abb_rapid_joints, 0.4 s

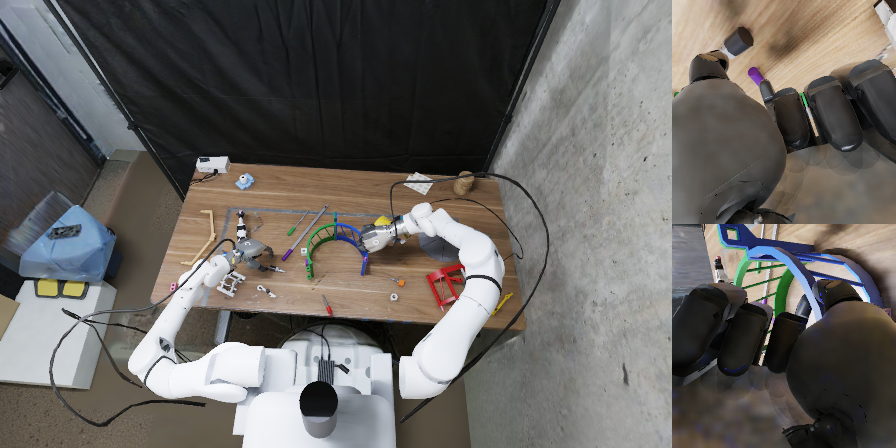R joints 44 -39 -140 -74 -85 2 -59, 559 -94 128, 66 42 -62, 48 -87 -7, 6, tips -65 -155 226, -65 -168 226, -31 -138 134, -12 -143 127, 7 -146 125. L joints 66 64 9 -97 25 -24 -12, 467 281 64, -3 -23 -97, 99 -16 0, 40, tips -55 146 221, -54 197 221, -18 147 127, 0 153 117, 17 159 112. Camera -125 -11 1378, 51 2 -86, 5 -100 1
T_ROB_R: MoveAbsJ [44.3,-39.0,-139.7,-74.3,-85.0,2.0,-59.3], vmax, fine, tool0;
T_ROB_R: g_MoveTo 5.8;
T_ROB_R: Set_thumb [-65.1,-155.4,225.7];
T_ROB_R: Set_index [-64.8,-167.5,226.1];
T_ROB_R: Set_middle [-30.6,-137.6,134.4];
T_ROB_R: Set_ring [-12.2,-142.6,127.0];
T_ROB_R: Set_little [6.6,-146.2,125.3];
T_ROB_L: MoveAbsJ [65.6,64.0,8.7,-97.2,25.5,-23.9,-12.3], vmax, fine, tool0;
T_ROB_L: g_MoveTo 40.4;
T_ROB_L: Set_thumb [-54.9,145.6,220.9];
T_ROB_L: Set_index [-54.5,196.6,221.5];
T_ROB_L: Set_middle [-17.8,147.0,126.6];
T_ROB_L: Set_ring [-0.4,152.9,117.2];
T_ROB_L: Set_little [17.2,158.9,112.1];

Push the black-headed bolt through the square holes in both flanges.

T_ROB_R: g_MoveTo 0.0;
T_ROB_R: Set_thumb [-65.0,-155.2,225.9];
T_ROB_R: Set_index [-64.6,-167.0,226.0];
T_ROB_L: MoveAbsJ [64.2,62.0,10.9,-95.8,27.4,-23.5,-11.8], vmax, fine, tool0;
T_ROB_L: g_MoveTo 43.5;
T_ROB_L: Set_thumb [-54.8,145.9,220.8];
T_ROB_L: Set_index [-54.3,196.2,221.5];
